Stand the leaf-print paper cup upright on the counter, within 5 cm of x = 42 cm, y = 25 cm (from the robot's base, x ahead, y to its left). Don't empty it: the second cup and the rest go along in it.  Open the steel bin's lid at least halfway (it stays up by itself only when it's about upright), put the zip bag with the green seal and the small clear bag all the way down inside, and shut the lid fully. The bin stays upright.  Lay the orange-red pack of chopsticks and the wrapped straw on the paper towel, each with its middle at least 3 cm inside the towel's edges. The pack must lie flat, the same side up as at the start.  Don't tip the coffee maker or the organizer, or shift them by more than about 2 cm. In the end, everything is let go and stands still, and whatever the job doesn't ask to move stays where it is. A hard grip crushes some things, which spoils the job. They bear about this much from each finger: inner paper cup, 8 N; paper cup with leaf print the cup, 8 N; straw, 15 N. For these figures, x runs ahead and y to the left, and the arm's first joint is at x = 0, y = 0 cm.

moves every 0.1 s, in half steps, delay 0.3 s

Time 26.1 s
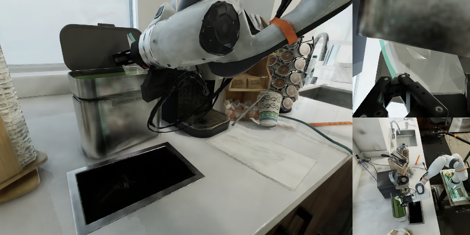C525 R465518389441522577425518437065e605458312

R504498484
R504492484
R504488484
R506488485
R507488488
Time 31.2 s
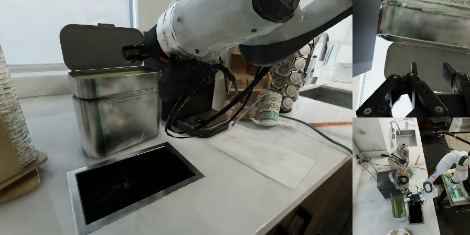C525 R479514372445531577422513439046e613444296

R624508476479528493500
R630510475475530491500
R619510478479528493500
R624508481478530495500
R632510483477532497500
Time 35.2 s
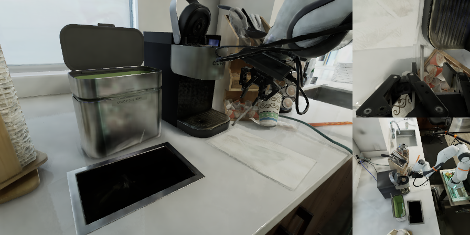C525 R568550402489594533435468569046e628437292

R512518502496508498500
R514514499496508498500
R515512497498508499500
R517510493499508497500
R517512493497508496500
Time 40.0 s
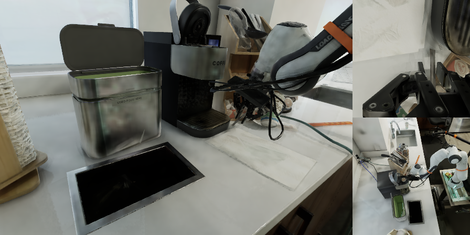C525 R568573412491594534441468574027e622448309

hold
R500496500
R502494496
R503496495
R503496495
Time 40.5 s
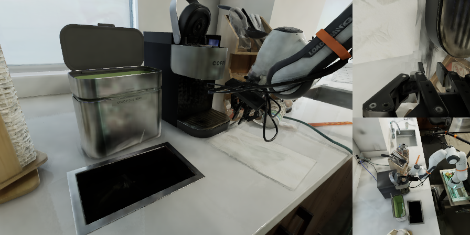C525 R567575414490593535441466574027e622450311

R503496495
R503496495
R503496495
R503496495
R503496495
R503496495
R503496495
R503498495
R504500493
R504500493
R503502495
hold
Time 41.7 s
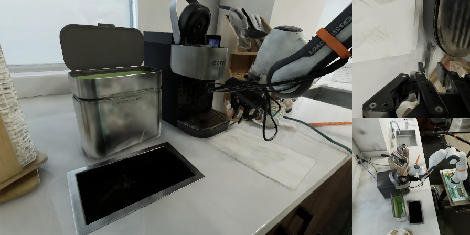C525 R567574414490593535441466573027e622450311

hold
hold
hold
R499502502500502500488
R499506502499506502488
R498508504500510504491
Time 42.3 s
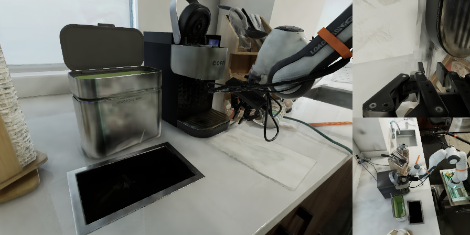C525 R567574414490593535441466574027e622450311

R497512505500510504500
R497510505500508504500
R497510505
R494510506
R494508506
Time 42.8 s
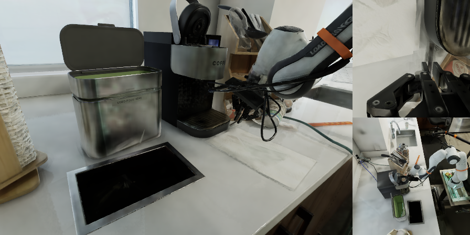C525 R567575413491593535445466576015e621450310

R494508506
R494508506
R494508506
R493508505
R493508505
R495506504
R497504505
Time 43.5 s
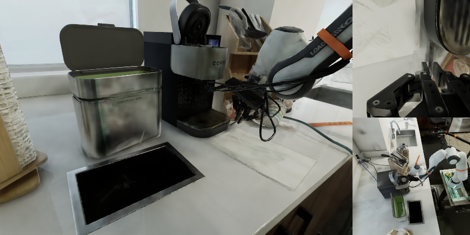C525 R568575414491593535446466577015e621450311

R497500505
R498498504
R498496504
R498496504
R500498504
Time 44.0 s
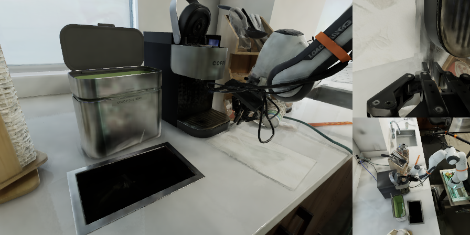C525 R567576414490593535447465577015e621450311

hold
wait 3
R500502500499498497493
R500500500499498497493
R501500498498498499495
hold
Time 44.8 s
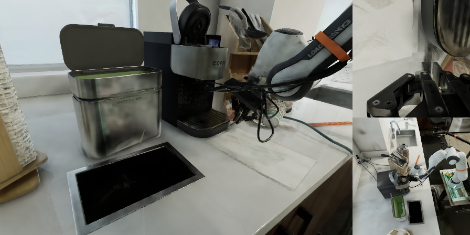C525 R567576414490593535447465577014e621450311

hold
hold
hold
hold
hold
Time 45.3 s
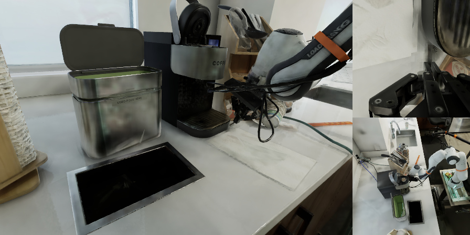C525 R567576414489593535446465576008e621450311

hold
hold
hold
hold
hold
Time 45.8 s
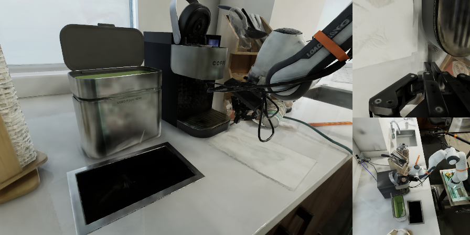C525 R567576414490593535446466577008e621450311

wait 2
R503484490
R507466483
R514450469
R525434454
R516436432497500501500
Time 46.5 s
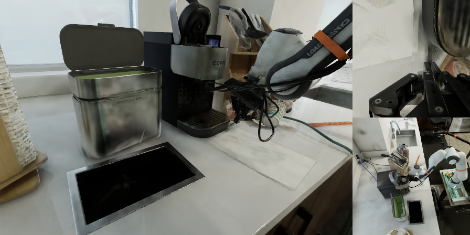C525 R567576414490593534446466577008e622450310

R506442413490498501500
R485458401482496504500
R471470398479494505500
R470480413481494506500
R468488417479494505500
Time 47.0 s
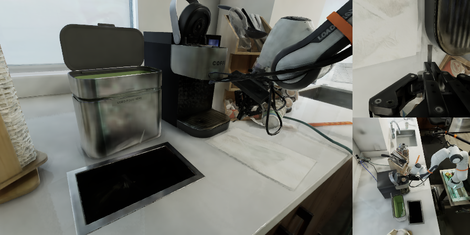C525 R566568405488595529446469578008e624445305

R470492418477492506500
R479492434479494505500
R479496434476494507500
R479498434471492507500
R487496452478494506500
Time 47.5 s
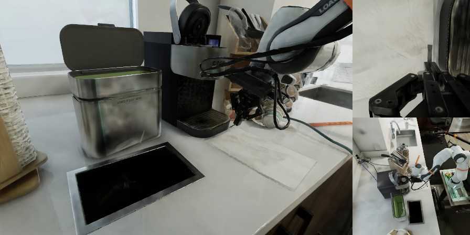C525 R558568391483598514443479579008e624442300

R486498458474494506500
R487502461473494508500
R488504471474494506500
R488514480478496506500
R488522489481496506500
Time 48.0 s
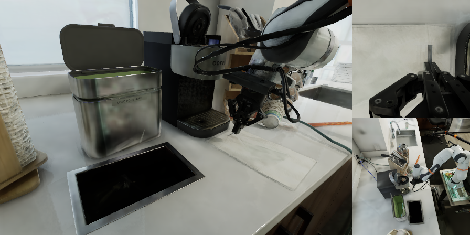C525 R553569377478597493439492579008e625442300

R489524492484498505500
R491520500489500503500
R496518507495502502500
R498516512
R501516512
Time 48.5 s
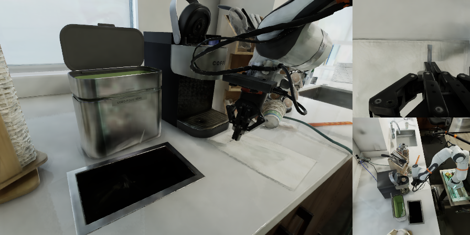C525 R551572371476595480436500577008e625444303

R500518513
R500520513
R500516516
R499512518
R498506520
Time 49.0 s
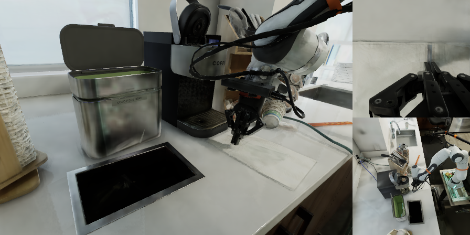C525 R551575370476594478435501576008e624445306

R499504522
R499504522
R500504521
R501504514
R502504508
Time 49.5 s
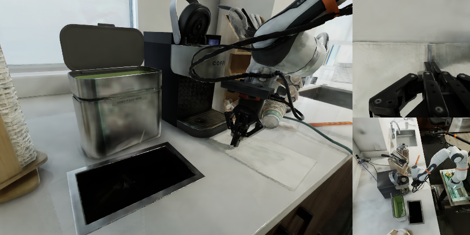C525 R551576371475594478436501576008e624446307

R503504504
hold
hold
hold
hold
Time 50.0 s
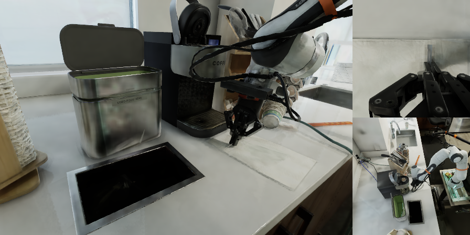C525 R551576373475595479436500577008e624446307

R501498498500500500540
R501498498500500500540
R503488499500498500540
R504478497502498501540
R510434494508494502540
R516394488512490504540
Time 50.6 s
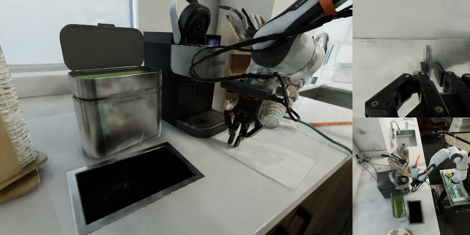C525 R551576373475595479437500577029e624446306

R533370493515484506536
R551364489517482507527
R576394498515482506518
R595428506514482508509
R598458512511482506500
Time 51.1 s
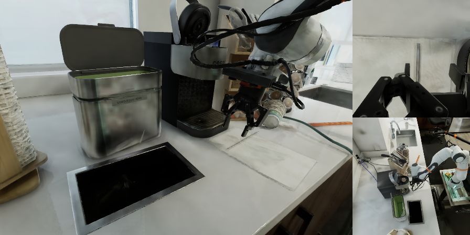C525 R551565376473595485434493575070e625443302

R599478519510482507500
R595486522510484507500
R591488524510484507500
R571490516508486507500
R570488517510486507500
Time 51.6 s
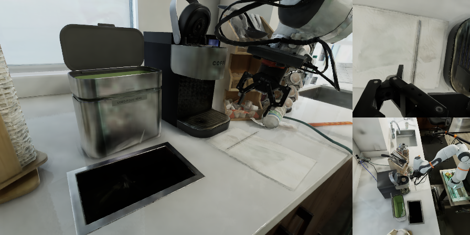C525 R566553384471596494428483567083e630437292

R570486522510484507500
R578484528511484508500
R566484522510486507500
R567484527511486508500
R566482533513486509500
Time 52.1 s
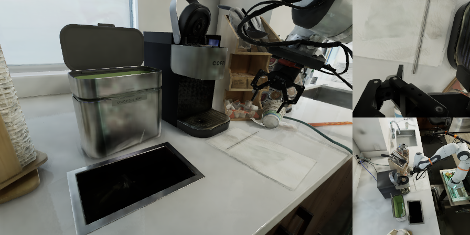C525 R580552392469595498424477561083e633437292

R571480541515486510500
R559482534511488508500
R561484538513486509500
R562486540513486509500
R568488546513484509500
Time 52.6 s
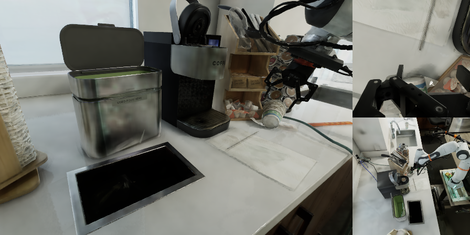C525 R593551399466594503421470554083e636437293

R556492539511486508500
R550506543510486510500
R537518541509486509500
R529522539509488509500
R512530529505490507500
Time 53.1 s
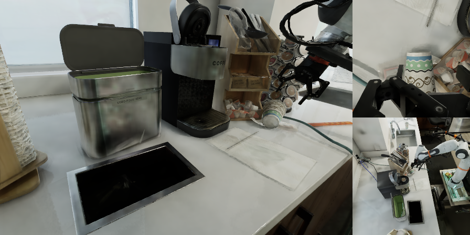C525 R606549407464593509419465547083e638438294

R498532521503492506500
R487532516503494506500
R483528514503496506500
R483524511503496506500
R481520510503496506500
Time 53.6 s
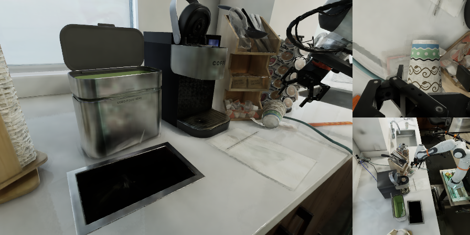C525 R610554411462592509418462543083e640440299

R482518508504496505500
R482518508504496505500
R485516508504496505500
R485510506503496506500
R490506506502496505500
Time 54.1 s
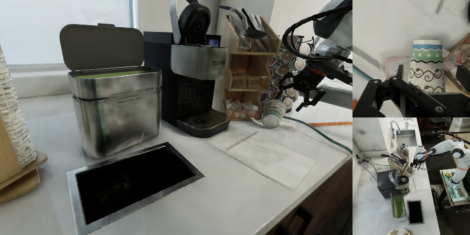C525 R608557412462592509418462543083e640441302

R491502504503496504500
R493500505503496504500
R491500504503496504500
R493500505
R495500504
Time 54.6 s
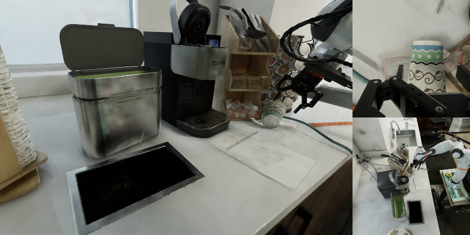C525 R607559412462592509418462542083e639442303

hold
hold
hold
hold
hold
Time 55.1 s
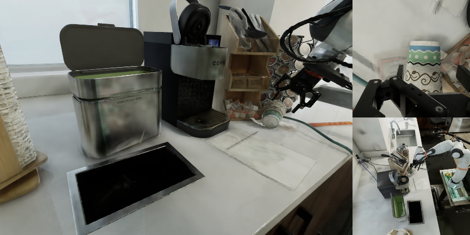C525 R606559413460591509418460541083e639442303

hold
hold
R498506499505504498500
R496512503512508495500
R493522501513512493500
R492530493514512491500
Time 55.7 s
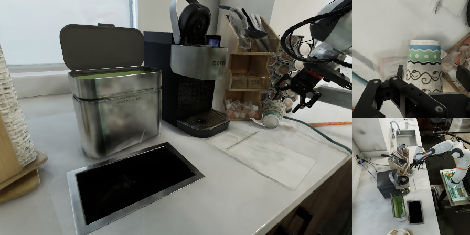C525 R606559413460591510418460541083e640442304

R487540491508508493500
R484546491505506496500
R482548495
R485548499
R487542500
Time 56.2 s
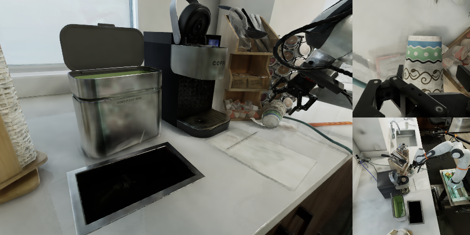C525 R604563415463591519419459542083e639443305

R489528499
R490520501
R489516503
R489516503
R488518505
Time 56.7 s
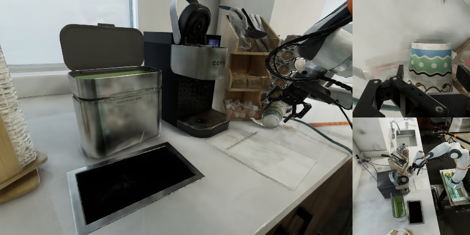C525 R603571415464591519419459543083e638445308

R488520505
R488518505
R490512506
R493508505
R494504503
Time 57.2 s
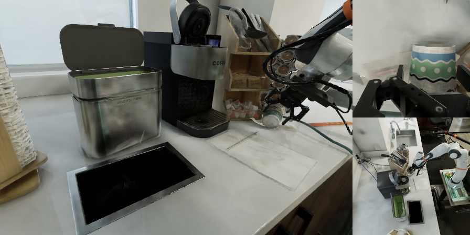C525 R601573415464591519420459543083e638446310

R495502502
R495500502
R495500502
R495500502
R499502502
hold
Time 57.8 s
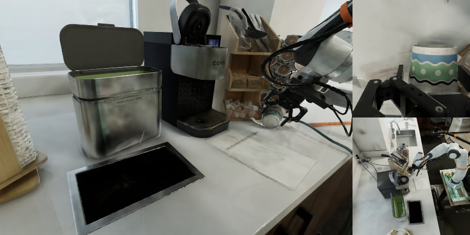C525 R601574416464591520420459543083e638447311

R506502501
R504502500
hold
hold
hold
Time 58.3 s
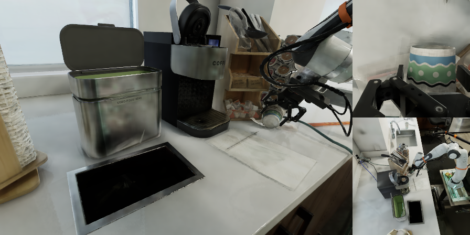C525 R601574416464591520419459543083e637447311

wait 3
R500500500500500500488
R500500500500500500488
R500500500500500500491
hold
hold
